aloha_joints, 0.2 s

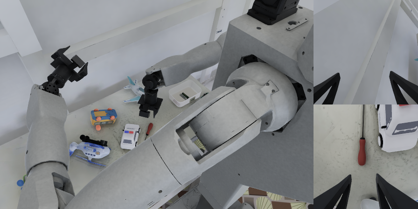R joints -60 -20 92 96 12 -37 70, 421 124 86, -9 13 -99, 78 62 1, 43. L joints 20 68 -28 -96 22 -30 21, 642 320 382, 62 -78 -1, -50 -39 -77, 88. Camera -145 481 945, 53 -37 -76, -58 -82 0
[0.345, 1.181, -0.488, -1.673, 0.382, -0.516, 0.372, 0.98, -1.042, -0.356, 1.611, 1.670, 0.209, -0.641, 1.230, 0.47]

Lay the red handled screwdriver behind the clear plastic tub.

[0.345, 1.181, -0.488, -1.673, 0.382, -0.516, 0.372, 0.99, -0.972, -0.341, 1.595, 1.631, 0.265, -0.625, 1.223, 0.49]
